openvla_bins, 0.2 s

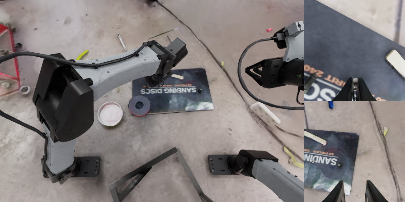R 302 -94 387, -18 -30 94, 97 -18 13, 24. L 19 -103 593, -5 1 100, 84 -53 5, 7. Camera 567, 1 -35 -94

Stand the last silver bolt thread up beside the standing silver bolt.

128 128 128 129 128 128 64 135 135 122 151 116 139 0
